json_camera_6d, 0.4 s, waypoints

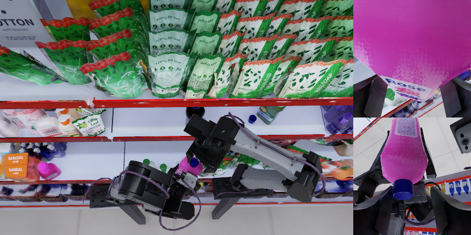R 73 159 1049, -15 39 91, 83 55 -10, 58. L 38 206 1193, 44 -73 52, 86 50 -2, 74. Camera 1178, 0 -42 -91
{"right": {"position": [0.073, 0.159, 1.049], "rotation": [0.542, -0.735, 0.408, 0.826, 0.555, -0.098], "gripper": 0.058}, "left": {"position": [0.038, 0.206, 1.193], "rotation": [0.251, -0.461, -0.852, 0.863, 0.504, -0.019], "gripper": 0.074}}

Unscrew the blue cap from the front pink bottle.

{"right": {"position": [0.064, 0.153, 1.052], "rotation": [0.551, -0.728, 0.407, 0.815, 0.575, -0.073], "gripper": 0.058}, "left": {"position": [0.037, 0.206, 1.193], "rotation": [0.252, -0.460, -0.851, 0.863, 0.505, -0.017], "gripper": 0.034}}
